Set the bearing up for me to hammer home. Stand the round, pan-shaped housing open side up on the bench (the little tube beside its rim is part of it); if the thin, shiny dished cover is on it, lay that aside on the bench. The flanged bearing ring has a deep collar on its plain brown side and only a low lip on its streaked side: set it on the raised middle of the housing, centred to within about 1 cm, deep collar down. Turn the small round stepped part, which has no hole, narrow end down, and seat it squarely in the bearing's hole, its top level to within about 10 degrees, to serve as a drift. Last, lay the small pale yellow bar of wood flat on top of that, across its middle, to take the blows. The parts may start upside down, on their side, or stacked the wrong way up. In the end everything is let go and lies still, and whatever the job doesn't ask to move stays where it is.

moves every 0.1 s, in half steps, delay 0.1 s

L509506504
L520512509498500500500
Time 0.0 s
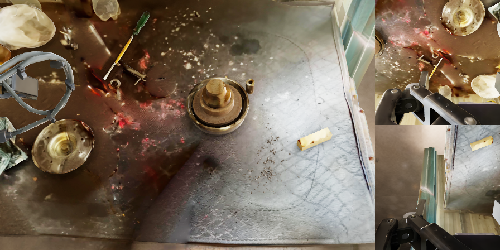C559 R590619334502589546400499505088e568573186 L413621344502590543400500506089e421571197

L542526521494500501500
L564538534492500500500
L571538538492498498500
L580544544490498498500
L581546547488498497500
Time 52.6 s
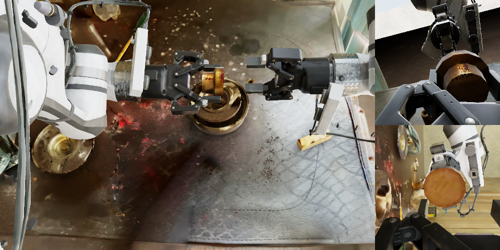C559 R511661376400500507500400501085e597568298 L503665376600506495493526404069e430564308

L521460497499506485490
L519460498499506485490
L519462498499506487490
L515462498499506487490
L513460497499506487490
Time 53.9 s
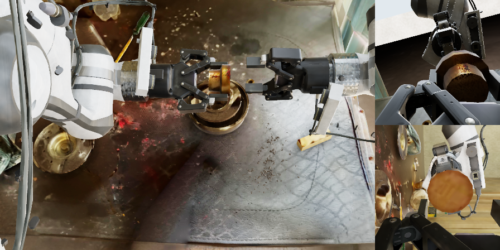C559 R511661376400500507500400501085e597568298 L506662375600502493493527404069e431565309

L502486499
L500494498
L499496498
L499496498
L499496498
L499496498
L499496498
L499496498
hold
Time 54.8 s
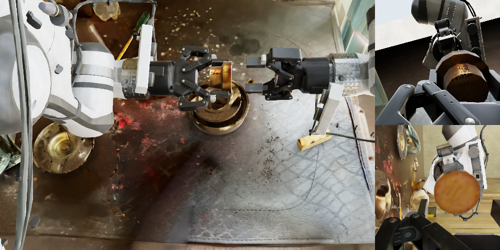C559 R511660376400500507500400501085e597568298 L507660375600499492493526404069e431565309

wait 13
R498500500
R494500499
R484500496
R476498496500502498500
R466500496
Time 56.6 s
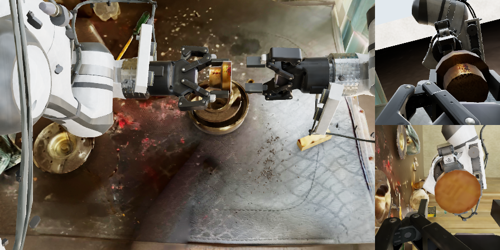C559 R510660376400500507500400501085e597568298 L506660375600499492493525404069e431565309

R458502494
R454504495
R453508497501502494500
R457512500500502492500
R461514501500502492500
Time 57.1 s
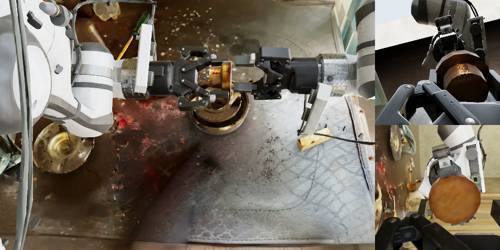C559 R503658376400498507502400500085e595568299 L506660375600499492493525404069e431565309

R469514501500502492500
R475514500500502492500
R483514502501502494500
R487514501501502494500
R489514501501502494500
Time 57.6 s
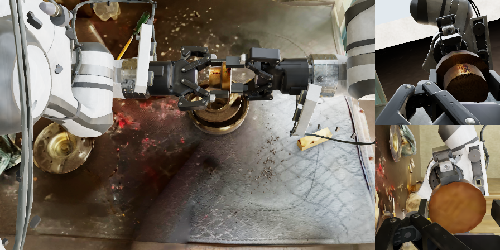C559 R500659376400498507502400500085e594568299 L506660375600499492493525404069e431565309

R489512501499502494500
R491512502499502494460
R491512502499502494460
R491512502499502494460
R489508501499500494460
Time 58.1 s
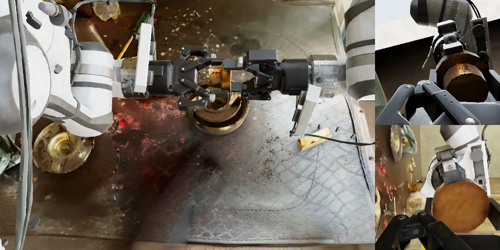C559 R500659376400498507502400500071e594568300 L506659375600499492493526404069e431565309

R490508500501500494460 L502504500
R490508500501500494460 L502504500
R490508500501500494460 L502504500
R490508500 L502504500
R490508500 L502504500
R490508500 L502504499
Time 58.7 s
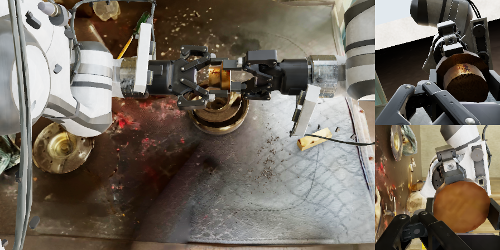C559 R500659376400499507501400500070e594568300 L506659375600499492493526404069e431564309

R492506500 L504504499
R494504499 L506502499
R496502499 L509502498
R499496498 L509502498
R499492498 L511502499
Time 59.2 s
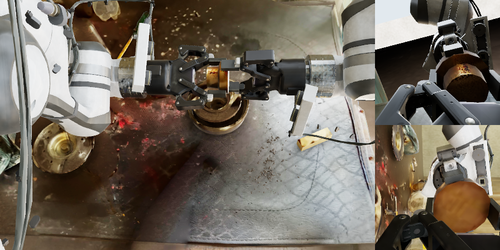C559 R499660376400500508500400500070e593568300 L505660376600500492493526404069e430564309

R499490498 L511504499
R499488498 L511504499
R499488498 L511506499
R499488498 L511506499
R499488498 L511506497500500500514
R499488498 L511508497
R499488498 L511508497500500500516
R501484496 L509512498500500500510
R505482497 L503516503498498501507
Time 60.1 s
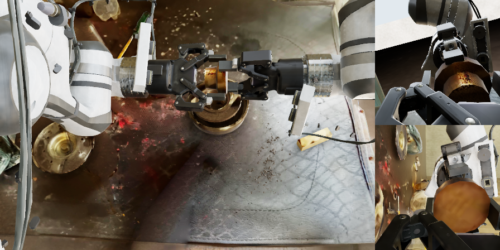C559 R498660376400503508497400499070e593567299 L506658375600499491492526404084e431564308

R509484498 L499518504498498501505
R511488499 L492518506
R513490499497500505490 L486518507
R519490498496500507490 L469520507
R525490500496500507490 L452520509
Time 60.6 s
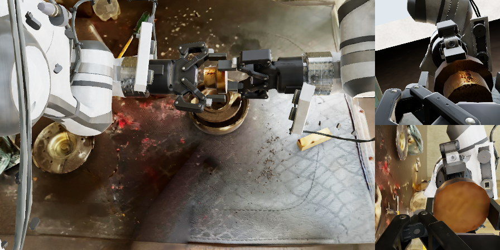C559 R498659376400504507496400498070e592566298 L506658375600499491492526404089e430564308

R535492500495500503490 L436520509
R542492498496500501490 L426520509
R537496499494500484490 L416520508
R529502499493498469490 L410518507
R516508500492496457490 L403516507
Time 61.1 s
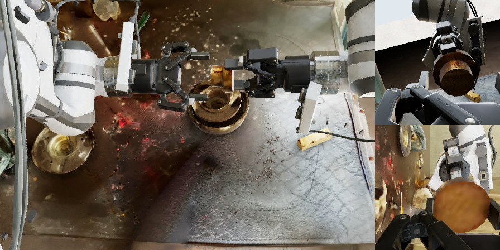C559 R502660377401507510493400499070e591564296 L496658376600499492492526404089e427564309

R506512501492496451490 L397514508
R498510500492496457490 L416514506
R494512499492498459490 L416514506
R498516500491498461490 L414512506
R501520502493500463490 L412512507
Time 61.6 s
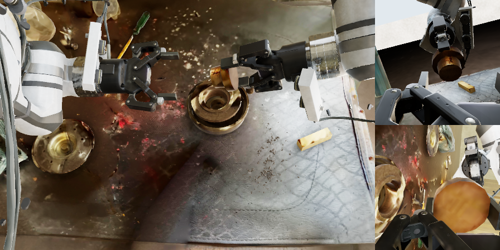C559 R502662378407535508465406501070e582557289 L479657376600499492493526404089e421564309

R502520507493500463490 L402512507
R504518509493500463490 L397512508
R503518511493500463490 L395514507
R503512513495502472490 L420518507
R502510517495502470490 L420520509
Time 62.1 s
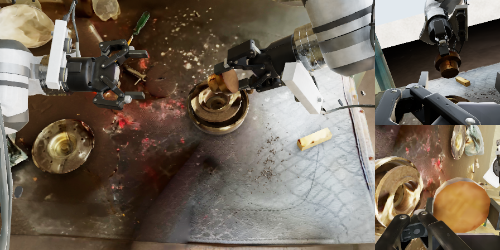C559 R501665377416554506446416502070e576554285 L461654377600499493493526404089e415564308

R503512521494502466490 L418522509
R504514524494502466490 L415522510
R500514527494502459490 L421524510
R499516531495504453490 L432524510
R498518533496504448490 L455528507
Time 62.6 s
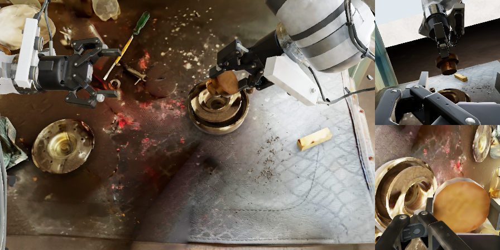C559 R500668378431572504428431504070e572553283 L448652377600499493493526404089e411565309

R496516534497504446490 L474530506
R495516536497504446490 L486530505
R497518538497506446490 L491530504
R498522541497506446490 L491530504
R496526542497506446490 L491530504
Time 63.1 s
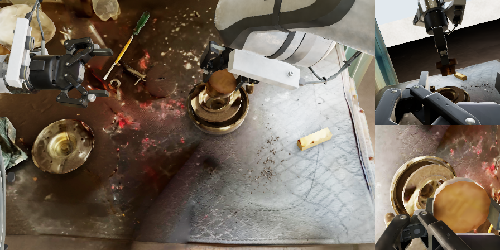C559 R499670379461592503408461505070e566554283 L446652378600499493493526404089e410566310

R494534540495504445490 L491530504
R494540540493504445490 L491526504
R498552541493502453490 L493520504
R500558541495502462490 L495510503
R505562540496502468490
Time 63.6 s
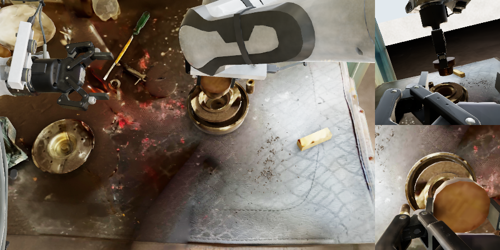C559 R496673380490600501401490507070e560557287 L445656378600500492492524403089e409568312

R509560537497502479490 L500496498
R510552533498502485490 L501494496
R511546530499500489490 L501494496
R512542526498500491490 L501496496
R511538523500500492490 L501496496
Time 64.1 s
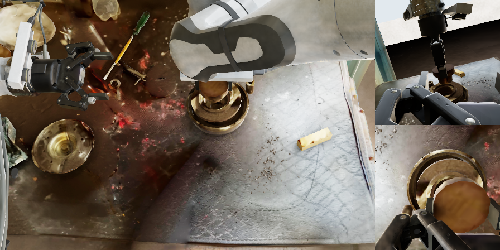C559 R496679382497600500400497508070e557561292 L445656379600499492492524403089e409569312

R509536523499500494490 L501496496
R507536522499500494490 L503496497
R507532522499500494490 L503496497
R506530524501500494490 L503496497
R506528524501500494490 L503496497
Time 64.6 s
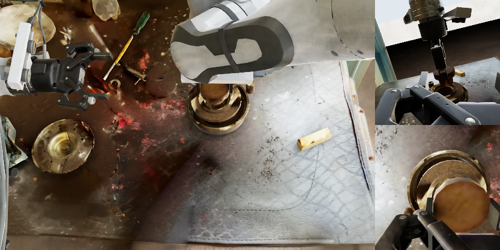C559 R497681382497600499400497508070e557561293 L445656378600499492492525403089e409569312

R506526524501498494490 L502496499
R506526524501498494490 L500496498
R506526524501498494490 L500496498
R506526524501498494490 L500496498
R506526524501498494490 L500496498
R505524522 L500498498
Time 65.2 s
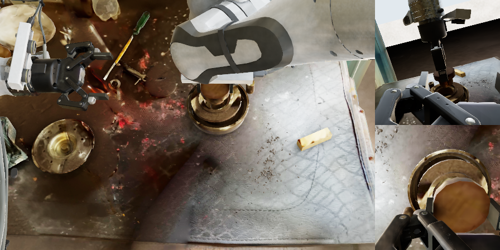C559 R497682383498600500400498507070e557562294 L445656378600499492492526404089e409569312

R502518515
R500510508
hold
R498494500
R501492496
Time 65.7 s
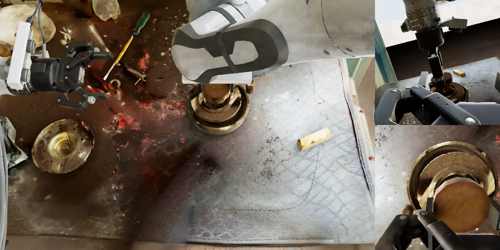C559 R497685385499600500400499507070e556565297 L445656378600499491492526404089e409569312

R501492496
R503494495
R503496495
R505496495
R505496495
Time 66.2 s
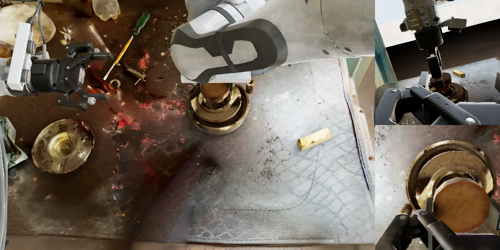C559 R497685386499600500400499507070e556565297 L445655378600499492492525404089e409569312

R505496495
R504496493
R503498495
R503498495
R500504498
R500510500
R500516500
R500522502
R498524501
R497524503
R497524505
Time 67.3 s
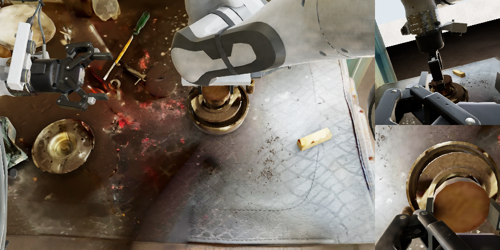C559 R497688385500600499400501507070e555566298 L445656378600499492492525404089e409569312

R497522505
R497516503
R497516503
R499518504
R499520504502504500490
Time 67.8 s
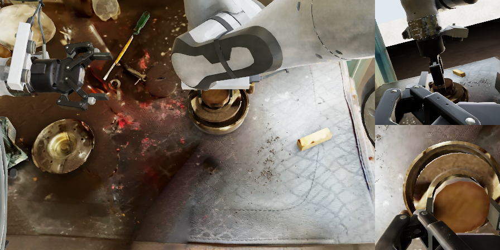C559 R497691385500600499400500507070e554567300 L445656378600499492492525404089e409569312

R501522504502508500490
R501522502502522500490
R501522502501536502490
R501522502501544502490
R502522500501546502490
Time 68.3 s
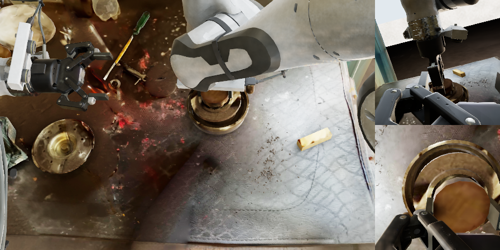C559 R497691386501600500402501520070e554567299 L445656378600499492492525404089e409569312

R502522499501538502490
R500522498499530504490
R501522496499520504490
R501522496499514506490
R501522496499508506490
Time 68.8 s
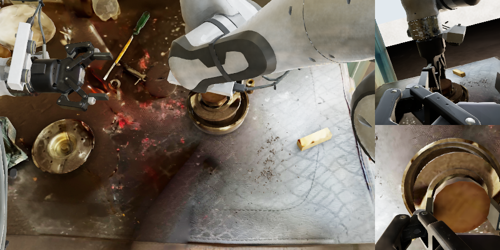C559 R497691386502600501406502535070e552567299 L445656378600499492492525404089e409569312

R501522494497506505490
R501522494497506505490
R501522494497506505490
R501522494497506505490
R501522494497506505490
R501522494497506505490
R501522494499504506490
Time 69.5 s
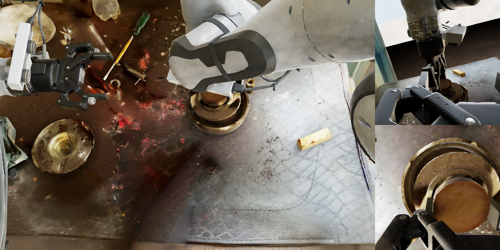C559 R497691387501600501407501537070e552567299 L445656378600499492492525404089e409569312

R501522494
R501522494
R501522494
R501518494
R501516494
R501514496
R501510496
R501510496500498502518
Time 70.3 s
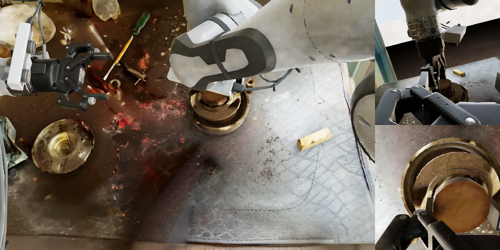C559 R497691387501600500408501539070e553567299 L445656378600499492492525404089e409569312

R501510496500498502518
R501510496500498502518
R499508494498498501513
R498504491
R496500491
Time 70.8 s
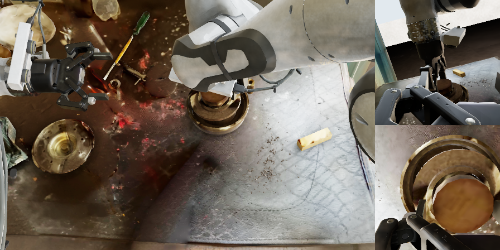C559 R497692387500600501408500539088e552568300 L445656378600499492492525404089e409569312

R498496493
R498496493
R498496493
R498496493
R498496493
R498496493
R498490493
R499484494
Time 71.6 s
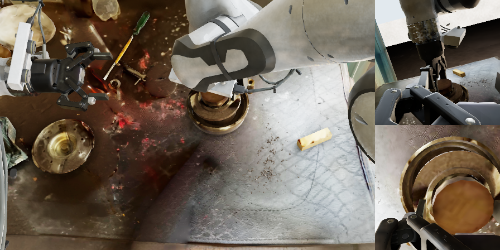C559 R497693387500600500408500538088e552568300 L445656378600499492492525404089e409569312

R501466494
R503448497
R529430484500508498500
R556418473499518498500
R584432459497528497491
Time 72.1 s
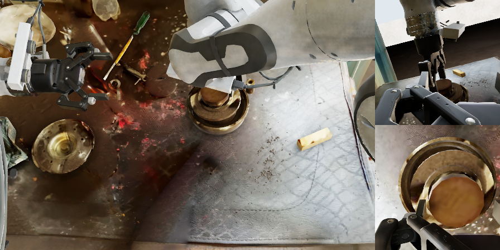C559 R497686387498600501408498540088e554565296 L445656378600499492492525404089e409569312

R606452448497536497491
R613472443497540495493
R612484439497540495495
R607490442499542496494
R602492445500542498494
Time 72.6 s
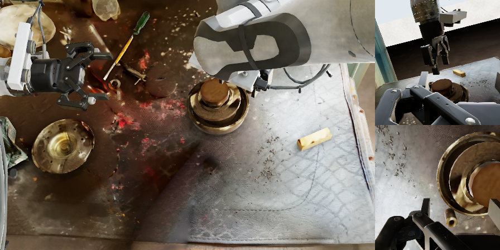C559 R512681381499600499417500555077e559558288 L445656378600499492492525404089e409569312

R602492447502542499493
R602492447502542499494
R601490449504542499500
R599492448504542499494
R599492448504542499494
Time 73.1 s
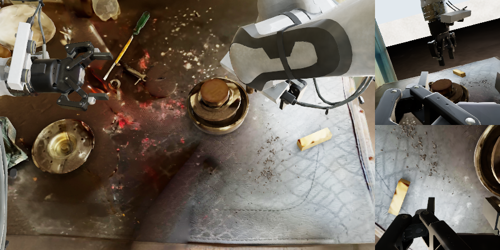C559 R530681374500600499431501573067e564553280 L445656378600499492492525404089e409569312

R597492450502542499500
R596500452502542499495
R594506453502542499495
R587510456504538499500
R571534462504532499500
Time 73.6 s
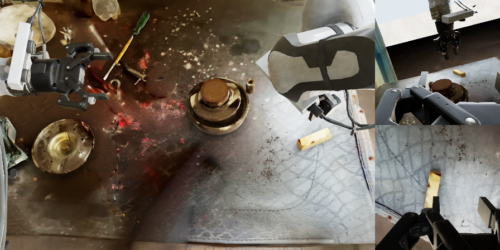C559 R547682366500600499450501587056e568550273 L445656378600499492492525404089e409569312

R555548470504526499500
R537552476502520500500
R522554487502514500500
R511550497500510500500
R508548502500508498500
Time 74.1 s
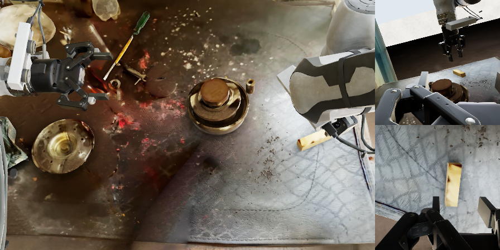C559 R555690361499600500460500591056e569549273 L445656378600499492492525404089e409569312

R505542505500506498500
R505536505500506498500
R505528505
R505524505
R504522507
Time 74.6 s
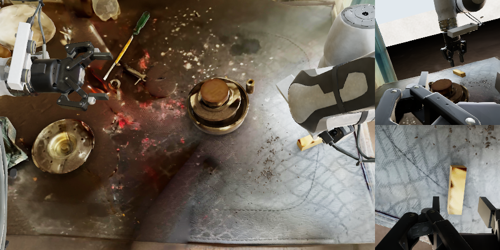C559 R555697361499600499461500592056e569551278 L445656378600499492492525404089e409569312

R504522507
R506522508
R506518508
R506512508
R506506508
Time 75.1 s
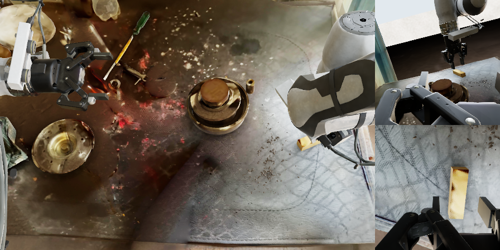C559 R555700360499600499461500592056e568552280 L445656378600499492492525404089e409569312

R504504507
R506502508
R504502507
R504502507
R504502507
R504502507
R504502507
R504502507
R505502505
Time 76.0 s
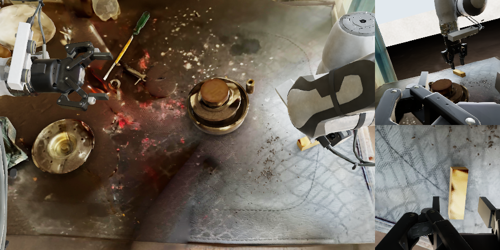C559 R555700361499600500463500593056e568553281 L445656378600499492492525404089e409569312

R505502505
R505502505
R505502505
R505500505
R503500503
R503500503
R503500503
R503500503
R503500503
R503500503
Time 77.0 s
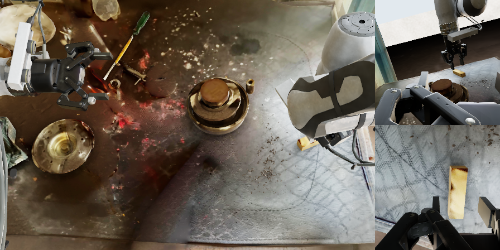C559 R556701361500600500463500593056e568553281 L445656378600499492492525404089e409569312

hold
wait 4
R498502500
R496504499
R496512499
R494520499
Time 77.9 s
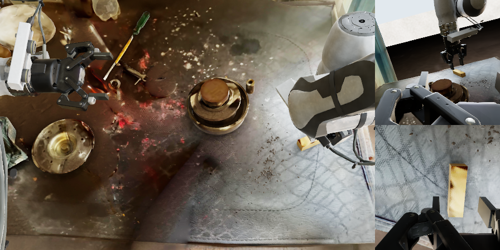C559 R556701361500600500463500593056e568553282 L445656378600499492492525404089e409569312

R494528501
R492534500
R494534501
R493532502
R493524502
